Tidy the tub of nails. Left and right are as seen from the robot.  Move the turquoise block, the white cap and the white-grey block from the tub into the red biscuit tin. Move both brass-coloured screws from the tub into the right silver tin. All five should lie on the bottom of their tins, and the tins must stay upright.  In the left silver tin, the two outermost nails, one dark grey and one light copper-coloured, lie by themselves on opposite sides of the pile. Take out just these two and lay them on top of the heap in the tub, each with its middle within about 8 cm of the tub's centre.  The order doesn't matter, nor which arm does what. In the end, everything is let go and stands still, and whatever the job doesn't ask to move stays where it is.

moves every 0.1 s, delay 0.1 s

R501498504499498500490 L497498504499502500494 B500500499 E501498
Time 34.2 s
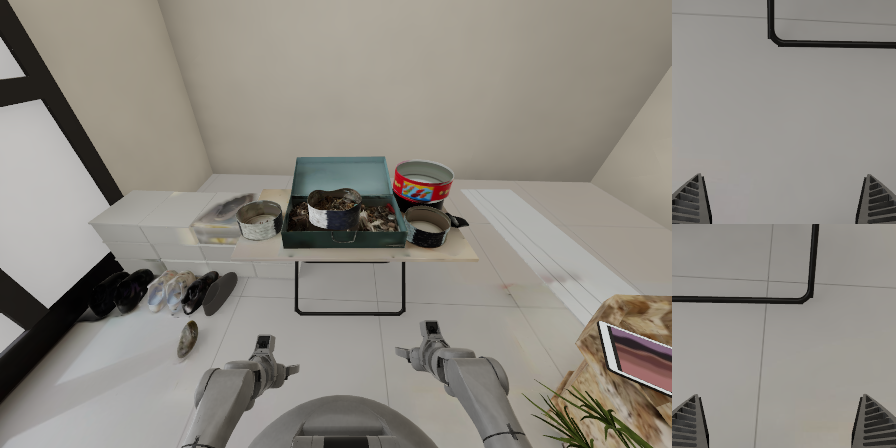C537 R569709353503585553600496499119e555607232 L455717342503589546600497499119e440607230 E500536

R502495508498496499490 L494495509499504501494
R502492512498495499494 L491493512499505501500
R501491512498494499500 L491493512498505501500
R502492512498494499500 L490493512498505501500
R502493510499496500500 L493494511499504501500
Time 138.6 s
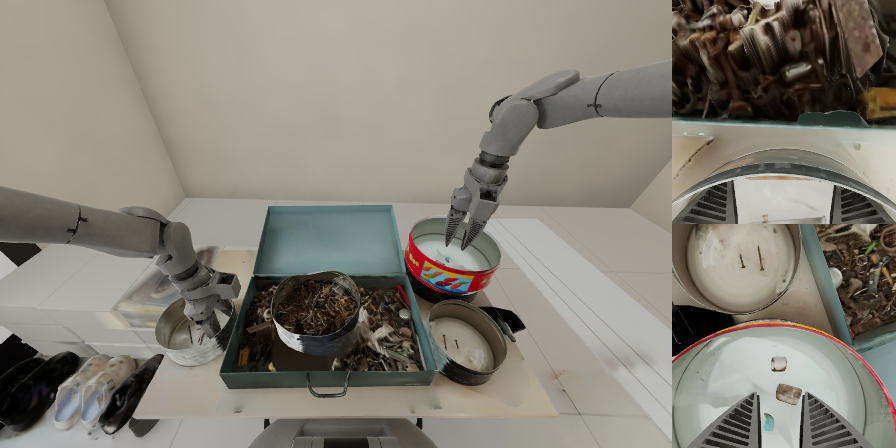C537 R583616381498600503406497534033e607518305 L422669347511599501505500400077e394516296 E500536

L500502500
L500502500
L500502500
L500502500
hold
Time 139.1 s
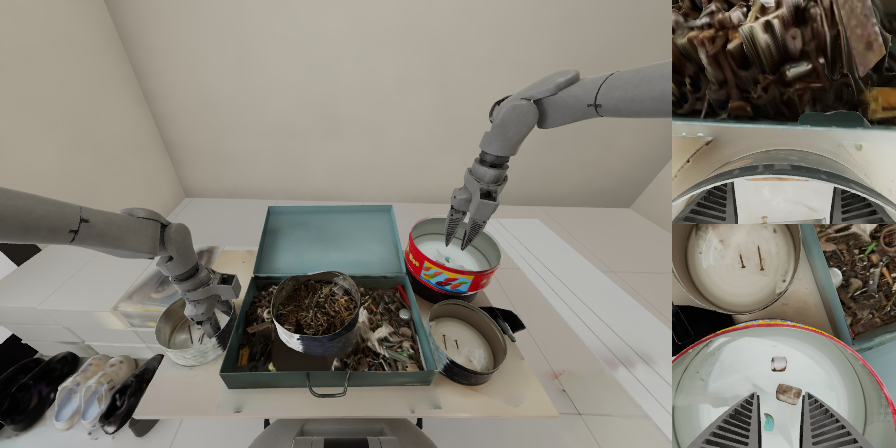C537 R583616381498600503406497534033e607518305 L422669347511599501505500400078e395516296 E500536

hold
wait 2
L500501499500500499495
L500501499500500499495
L499501499500500500494
L499501499500500500494
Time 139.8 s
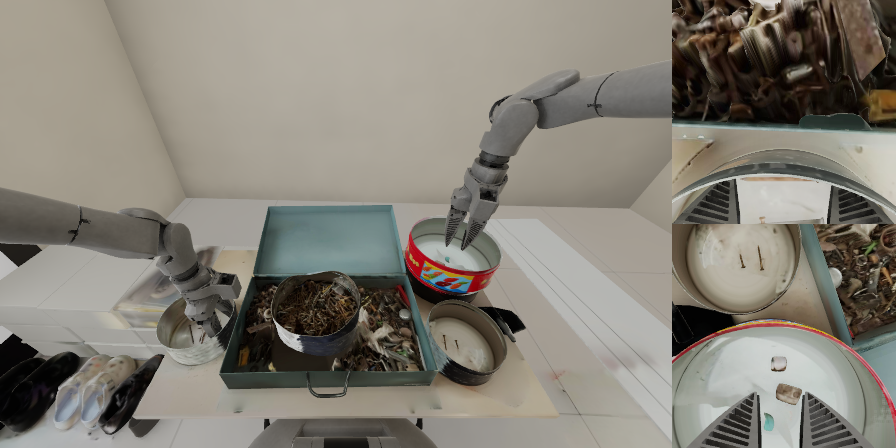C537 R583616381498600503406497534033e607518305 L422669348512599501505500400073e394516296 E500536

L499501499500500500495
L498499499500500500494
L498499499500500500494
L498499499500500501495
L499500499500500501494
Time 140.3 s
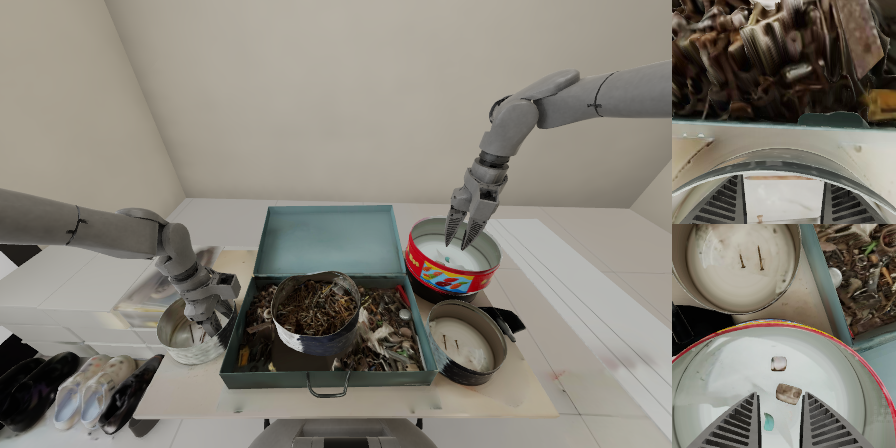C537 R583616381498600503406497534033e607518305 L422669347512599501505500400062e394516296 E500536

L498500499500500500494
L498500500500500500494
L498501499500500500494
L498501499499500501494
L498500499499500501495
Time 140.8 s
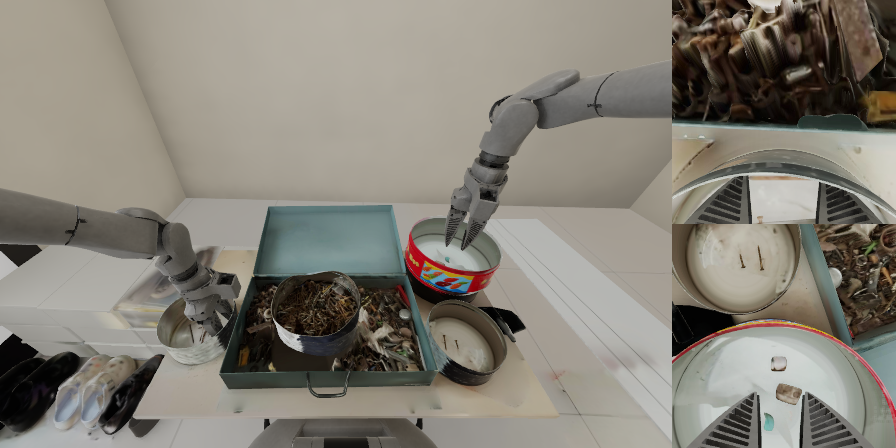C537 R583616381498600503406497534033e607518305 L422669348512599501505500400052e394516296 E500536

L498501499500500501494
L498501499500500500494
L498501499500500500495
L498501498500500500494
L498501498500500501494
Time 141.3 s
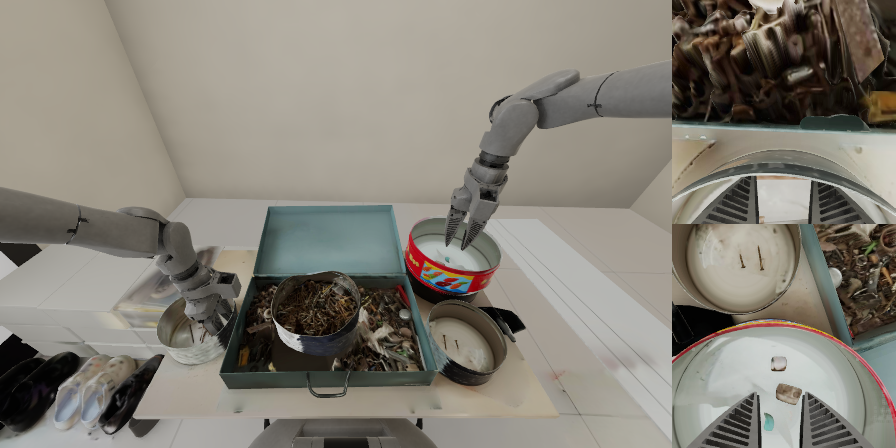C537 R583616381498600503406497534033e607518305 L422668348512599501505500400042e394516296 E500536

L498501499500500501495
L498501499500500500494
L498501499500500500494
L498501499500500501494
L497501499499500501494
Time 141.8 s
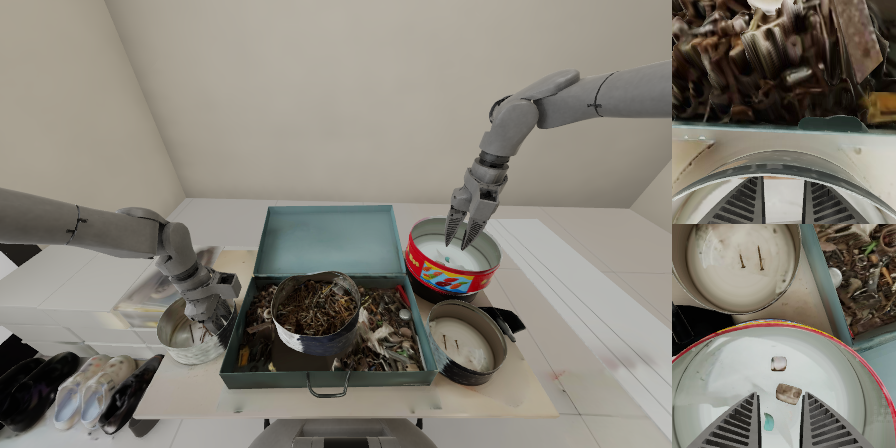C537 R583616381498600503406497534033e607518305 L422669348512599501505500400030e394516296 E500536

L497501499499500501494
L498501499500500500494
L499501498500500500494
L499501499500500500494
L499500499500500500494
